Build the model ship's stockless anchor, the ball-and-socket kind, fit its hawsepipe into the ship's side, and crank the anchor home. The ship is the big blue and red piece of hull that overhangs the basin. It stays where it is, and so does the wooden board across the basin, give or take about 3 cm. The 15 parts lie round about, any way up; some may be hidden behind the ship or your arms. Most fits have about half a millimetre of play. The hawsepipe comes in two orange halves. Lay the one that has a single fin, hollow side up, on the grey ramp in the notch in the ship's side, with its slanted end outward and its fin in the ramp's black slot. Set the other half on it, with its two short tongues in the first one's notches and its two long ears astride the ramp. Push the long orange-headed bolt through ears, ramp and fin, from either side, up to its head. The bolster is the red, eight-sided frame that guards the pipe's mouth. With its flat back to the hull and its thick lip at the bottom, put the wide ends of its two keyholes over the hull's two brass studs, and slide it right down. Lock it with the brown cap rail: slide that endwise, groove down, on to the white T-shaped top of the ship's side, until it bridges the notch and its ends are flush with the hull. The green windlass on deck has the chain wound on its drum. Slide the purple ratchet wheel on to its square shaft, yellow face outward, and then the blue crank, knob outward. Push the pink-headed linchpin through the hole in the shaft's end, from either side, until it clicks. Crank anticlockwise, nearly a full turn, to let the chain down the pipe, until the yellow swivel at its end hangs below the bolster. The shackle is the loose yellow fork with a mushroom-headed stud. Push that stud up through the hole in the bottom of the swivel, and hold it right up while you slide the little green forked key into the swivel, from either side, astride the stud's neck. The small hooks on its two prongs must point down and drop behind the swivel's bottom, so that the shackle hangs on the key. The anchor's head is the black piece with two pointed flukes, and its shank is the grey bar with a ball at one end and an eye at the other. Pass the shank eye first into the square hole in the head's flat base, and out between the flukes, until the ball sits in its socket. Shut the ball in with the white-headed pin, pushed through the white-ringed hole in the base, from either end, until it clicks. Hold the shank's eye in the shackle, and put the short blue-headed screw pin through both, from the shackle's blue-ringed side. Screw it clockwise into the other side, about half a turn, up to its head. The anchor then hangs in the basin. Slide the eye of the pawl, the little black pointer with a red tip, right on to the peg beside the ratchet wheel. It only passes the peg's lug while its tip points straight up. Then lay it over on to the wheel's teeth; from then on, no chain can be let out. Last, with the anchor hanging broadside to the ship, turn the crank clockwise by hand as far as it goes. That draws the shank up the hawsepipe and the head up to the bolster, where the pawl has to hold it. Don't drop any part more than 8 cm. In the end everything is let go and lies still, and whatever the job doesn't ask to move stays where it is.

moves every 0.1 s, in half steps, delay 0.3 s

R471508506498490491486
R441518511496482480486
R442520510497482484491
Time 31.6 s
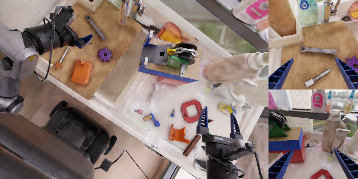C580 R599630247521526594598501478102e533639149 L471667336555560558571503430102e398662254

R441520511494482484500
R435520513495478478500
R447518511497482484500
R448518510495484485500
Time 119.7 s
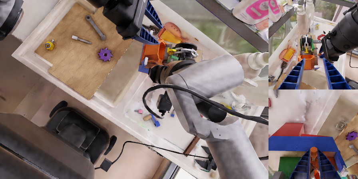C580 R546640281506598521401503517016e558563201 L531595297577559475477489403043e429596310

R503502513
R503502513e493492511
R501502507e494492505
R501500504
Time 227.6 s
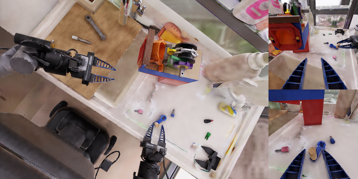C580 R557683227531530590595500468041e499622121 L504650281597517483483500402033e376651270

R501492504
R501494504
R501494504
R503494503
R503494503
R503494503
R503494503
R503494503
R503494503
R501496502
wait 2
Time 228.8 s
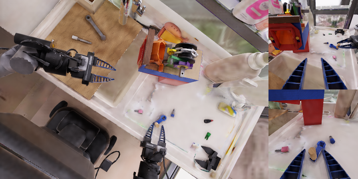C580 R557682227531531590595500468042e500621120 L504650281597517483483500402033e376651270

R510462505500494497500
R519426507496486495500
R533436508492474491500
R540464510491466487500
R546480511490464485500
R542484512490464485500
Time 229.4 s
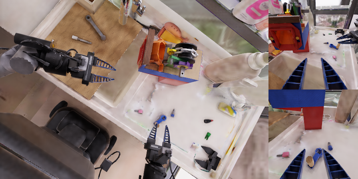C580 R560674228525531592597498475042e507615119 L504650281597517483483500402033e376651270

R534492513490464485500
R527498514490464485500
R520506514490466485500
R513510512489466483500
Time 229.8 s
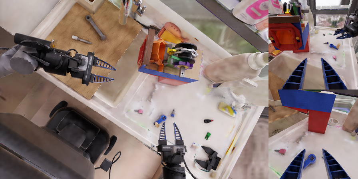C580 R566669230506535593599490497042e524608121 L504650281597517483483500402033e376651270

R509514511489466483500e560478543
R506514510487466482500e556478544
R502516509487468482500
R501514510489468481500
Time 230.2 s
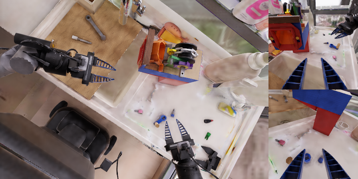C580 R570671233485543589594479527042e539605130 L504650281597517483483500402033e376651270

R501514507487468479500
R501512507487468479500
R500510506487470479500
R500508506487470479500
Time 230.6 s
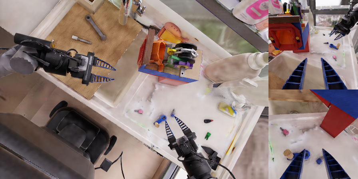C580 R570674234472553580584472547042e548602137 L504650281597517483483500402033e376651270

R500506503489468478500
R501506504489470478500
R501506504489470478500
R500502503489470478500
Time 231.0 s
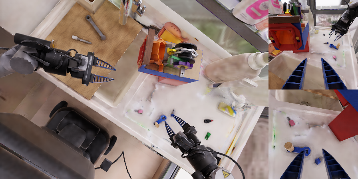C580 R569676235464566566563465569042e554598144 L504650281597517483483500402033e376651270

R500500503489470478500
R500500503489470478500
R498500504489470478500
R498500504489470478500
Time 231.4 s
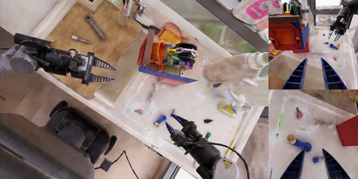C580 R570678234463577552541464584042e557596150 L504650281597517483483500402033e376651270

R498498504489470478500
R500498503491470477500
R500498503491470477500
R498498501491470477500
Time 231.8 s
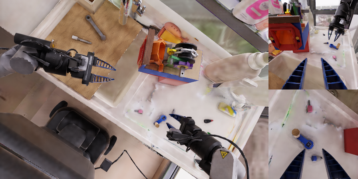C580 R570679234467587537516467593042e560594155 L504650281597517483483500402033e376651270

R497498503491470477500
R496500501491470477500
R495500504492470475500
R494500505492470475500
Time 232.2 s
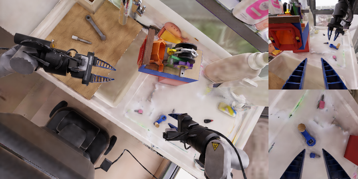C580 R571679234477594524491474596042e561593158 L504650281597517483483500402033e376651270

R491502505494470474500
R488504505495472475500e505488512
R485506505495472475500e503490510
R490506506495472473500
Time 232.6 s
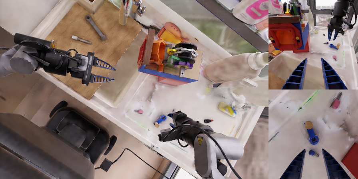C580 R571679234491599514467484593042e562593161 L504650281597517483483500402033e376651270

R487504503498482486500
R485506505500486487500
R494508502500484482500
R484510503499482483500
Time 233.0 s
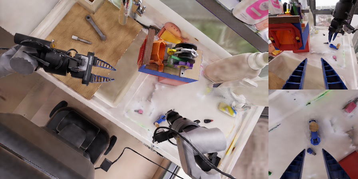C580 R570680235507599510449495586042e563592163 L504650281597517483483500402033e376651270

R488506502498490491500
R490504501
hold
hold
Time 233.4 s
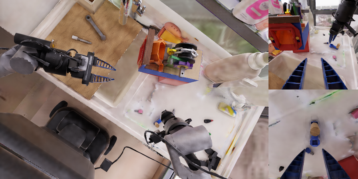C580 R569681235517598511440502580042e563594164 L504650281597517483483500402033e376651270

hold
R497514500
R494524500
R492526497501498502500
R495520497
R499516496
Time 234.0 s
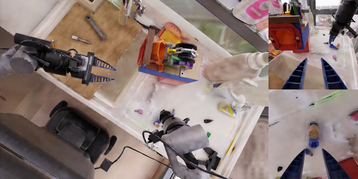C580 R568683235518598511439502579042e563595164 L504650281597517483483500402033e376651270

R499516498
R500516500
R500516500e502498509
R500514500e502496509
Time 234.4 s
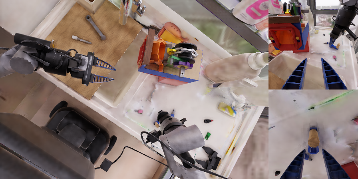C580 R567686235517598512439501579042e563596164 L504650281597517483483500402033e376651270

R503506500499500498460
R501502502499500498460
R501500502500500500472
R500500500500500500474
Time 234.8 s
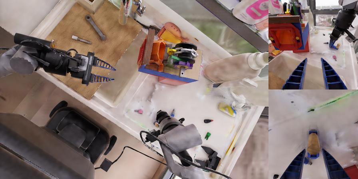C580 R567689235517598511438501579035e563597164 L504650281597517483483500402033e376651270

R500500500500500500474
R500500500500500500474
hold
hold
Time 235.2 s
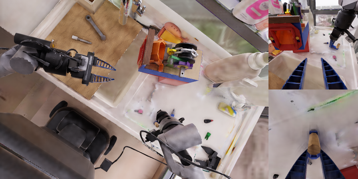C580 R567689235517598511438502579027e563596165 L504650281597517483483500402033e376651270

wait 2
R500466503501506507490
R497434505502512514490
R506440516503520519490
R503468519504526523490
R501484517504528526490
R499484517505528527490
R499486517505528527490
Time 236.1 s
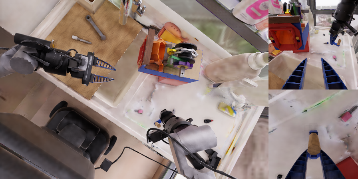C580 R565681236505599510447494585028e563592164 L504650281597517483483500402033e376651270

R500486516506528526490
R500488513505530527490
R502490512505530527490
R502492512505528527490
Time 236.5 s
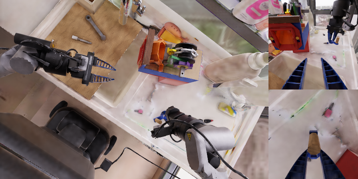C580 R564678239487598514468482593028e564592165 L504650281597517483483500402033e376651270

R501492510505528527490e499500498
R501492510505528527490e499500498
R504492507505528527490
R504494507503528529490
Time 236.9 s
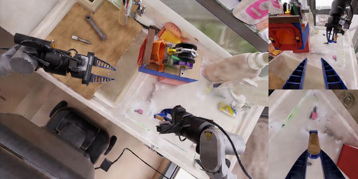C580 R563676241471593522492475596028e563593164 L504650281597517483483500402033e376651270

R502494509502528530490
R502494509503526531490
R502494509503526531490
R502496506502526530490
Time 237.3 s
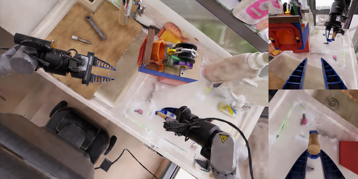C580 R562674243457585532516473595028e563595164 L504650281597517483483500402033e376651270

R501494507502526530490
R501494507500526531490
R502494509500526531490
R504494507502524533490
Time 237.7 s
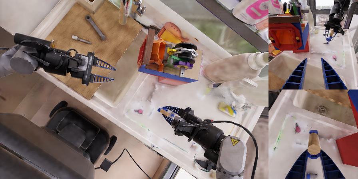C580 R562672245446573542539477589028e563599164 L504650281597517483483500402033e376651270

R502494506502524533490e500514506
R502492509499526533490e498510504
R504494505498524531490
R501490507500524531490
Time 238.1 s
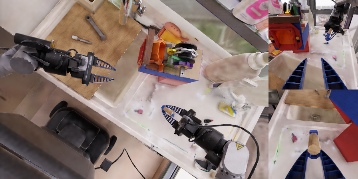C580 R562670247439558553558488580028e562604165 L504650281597517483483500402033e376651270

R501492507499524533490
R501496504500514518490
R500500500500504506490
hold
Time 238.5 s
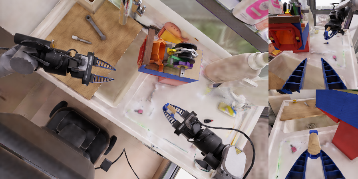C580 R562668249437544564573504568028e561607165 L504650281597517483483500402033e376651270

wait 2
R500492506500508513490
R499486508499518527490
R499490508499524533490
R499490508499524533490
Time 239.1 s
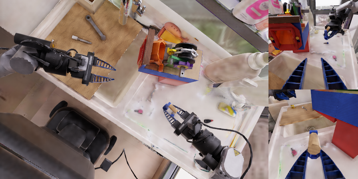C580 R562667249438540567576509565028e561609164 L504650281597517483483500402033e376651270

R497488508497522534490
R497484508497522534490
R495484510499522533490
R495484510499522533490
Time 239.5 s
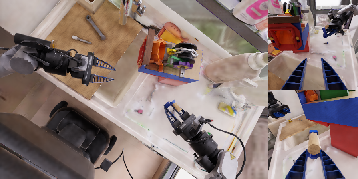C580 R562664251442526577581528552028e559612162 L504650281597517483483500402033e376651270

R495482510497520534490
R495480510496520532490
R496478511496522532490
R493478511497522534490
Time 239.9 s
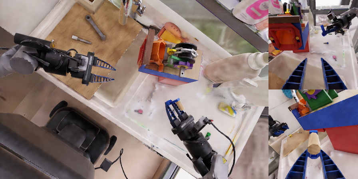C580 R561659254450514585579548538028e557613157 L504650281597517483483500402033e376651270

R492478512497520534490
R492476512496520532490e494480474
R492472512496520532490e494476474
R489476512496518532490
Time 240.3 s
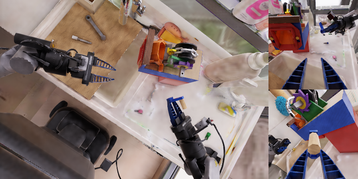C580 R561654257462505592570567525028e555611151 L504650281597517483483500402033e376651270

R490472513497520534490
R492468515497520534490
R490466516497520534490
R491464518497520534490
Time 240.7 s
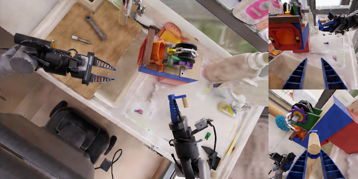C580 R561648260476499597555583514028e553608146 L504650281597517483483500402033e376651270

R490460519496520532490
R491458521496520532490
R491454523499520533490
R494450524499522533490
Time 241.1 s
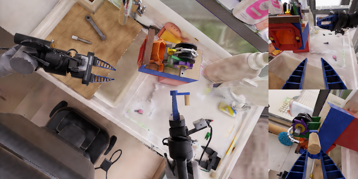C580 R560641264493497600534594505028e549606141 L504650281597517483483500402033e376651270

R495442528502522533490
R496436529504520533490
R497454518506512519490e451582507
R500472506505504503490
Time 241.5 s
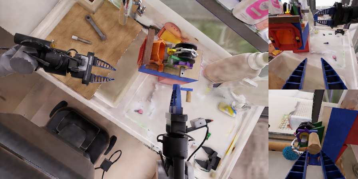C580 R559633269509501600510599498028e543611136 L504650281597517483483500402033e376651270

hold
hold
hold
hold
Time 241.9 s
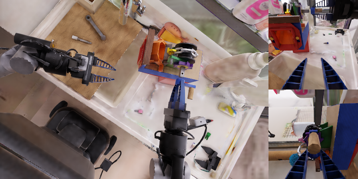C580 R559626272516500599499600500028e535624136 L504650281597517483483500402033e376651270

Re491510502
Re477532507
Re461552512
R500496500e456558519
R503494500e456556522
R503494500e457552526
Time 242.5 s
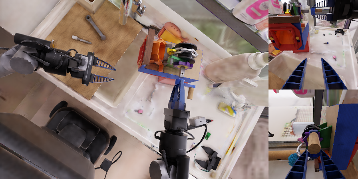C580 R559627272516501599500600499028e532628137 L504650281597517483483500402033e376651270

R503494500e461546528
R503496500
R503496500
hold
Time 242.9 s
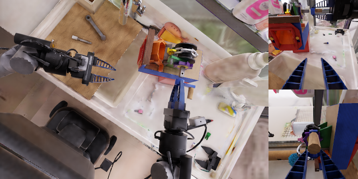C580 R559627272516501599500600499028e524638141 L504650281597517483483500402033e376651270

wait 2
R502500506
R505500509501498502490
R502500509
R502502506
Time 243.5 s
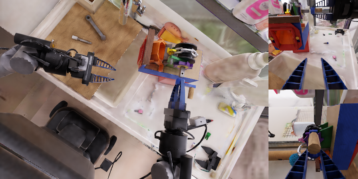C580 R559626273516500599499600500028e522641143 L504650281597517483483500402033e376651270

hold
hold
hold
hold
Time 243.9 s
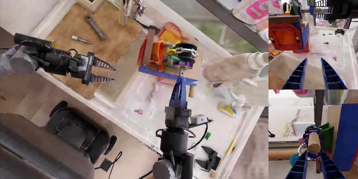C580 R560626274515500599499600500028e523641144 L504650281597517483483500402033e376651270

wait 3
R500500503
R501500504499500498490
R500500506
R500502506
R500502506
hold
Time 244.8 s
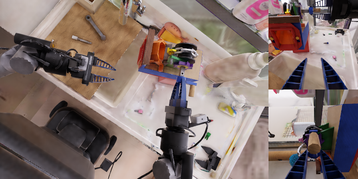C580 R560626275515500599499600500028e523642144 L504650281597517483483500402033e376651270

hold
hold
hold
R502500509
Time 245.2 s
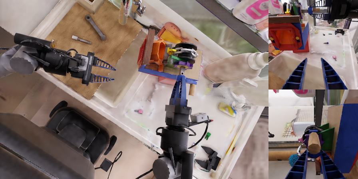C580 R560626275515500599500600500028e524642146 L504650281597517483483500402033e376651270

R504500520
R505500525
R504500523
R502500514
R502500512
R503500513
